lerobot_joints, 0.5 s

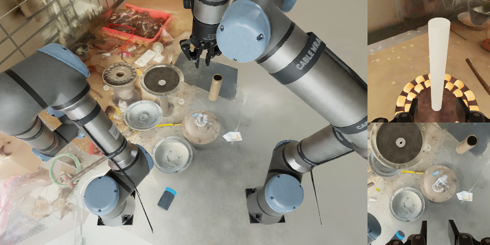R joints -26 -79 -74 -113 85 51, 312 -23 505, 11 2 -99, 22 -98 1, 30. L joints -38 -115 -136 27 72 12, 517 617 81, 67 35 -66, 51 -86 6, 51. Camera -181 44 973, 52 -2 -85, -1 -100 1
{"right_j1.pos": -25.9, "right_j2.pos": -79.4, "right_j3.pos": -74.0, "right_j4.pos": -112.8, "right_j5.pos": 85.1, "right_j6.pos": 51.1, "right_grip.pos": 34, "left_j1.pos": -37.9, "left_j2.pos": -115.4, "left_j3.pos": -135.7, "left_j4.pos": 27.4, "left_j5.pos": 71.6, "left_j6.pos": 12.0, "left_grip.pos": 58}

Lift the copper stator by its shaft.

{"right_j1.pos": -15.6, "right_j2.pos": -91.6, "right_j3.pos": -54.8, "right_j4.pos": -122.0, "right_j5.pos": 86.3, "right_j6.pos": 63.7, "right_grip.pos": 34, "left_j1.pos": -38.4, "left_j2.pos": -120.8, "left_j3.pos": -133.1, "left_j4.pos": 31.6, "left_j5.pos": 70.8, "left_j6.pos": 10.8, "left_grip.pos": 12}
